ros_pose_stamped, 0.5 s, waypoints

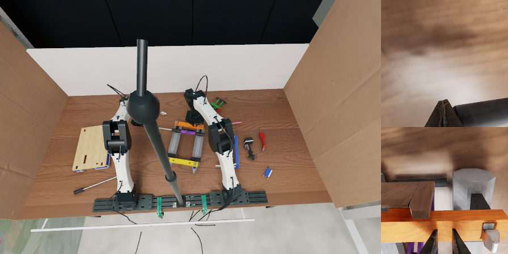R 408 -94 107, -1 0 -100, -23 -97 0, 13. L 439 208 57, -1 -21 -98, -23 -95 20, 2. Camera -149 -35 1010, 51 -3 -86, -5 -100 0
right_pose: {position: {x: 0.4077, y: -0.0936, z: 0.1072}, orientation: {x: 0.993, y: -0.117, z: -0.006, w: 0.001}}
right_gripper: {position: 0.0128}
left_pose: {position: {x: 0.4394, y: 0.2081, z: 0.0572}, orientation: {x: 0.988, y: -0.116, z: 0.008, w: 0.105}}
left_gripper: {position: 0.0016}

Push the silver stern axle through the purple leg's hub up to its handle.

right_pose: {position: {x: 0.3985, y: -0.0992, z: 0.0794}, orientation: {x: 0.992, y: -0.117, z: -0.039, w: 0.021}}
right_gripper: {position: 0.0119}
left_pose: {position: {x: 0.4315, y: 0.1880, z: 0.0722}, orientation: {x: 0.989, y: -0.113, z: 0.021, w: 0.094}}
left_gripper: {position: 0.0019}
